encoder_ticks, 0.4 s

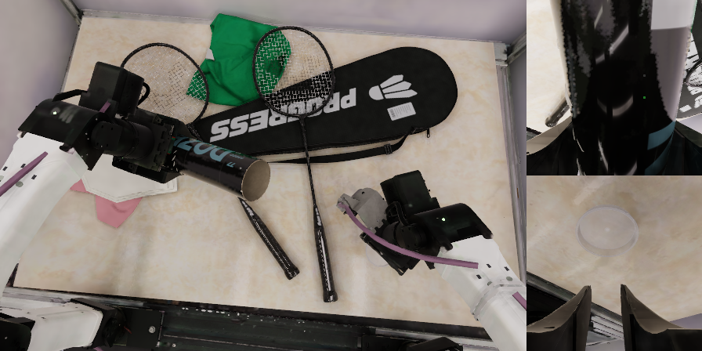R joints 20 83 52 -58 1 -31, 194 -257 75, -1 0 -100, 78 -63 -1, 26. L joints -11 93 79 -59 8 -89, 338 185 162, 24 -18 -95, 94 -20 27, 62. Camera 149 3 776, 25 3 -97, 10 -99 -1
2274,2989,2636,1384,2055,1696,26,1924,3106,2947,1373,2135,1041,62

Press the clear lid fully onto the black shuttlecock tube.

2281,3011,2624,1418,2055,1703,20,1924,3106,2947,1373,2135,1041,20
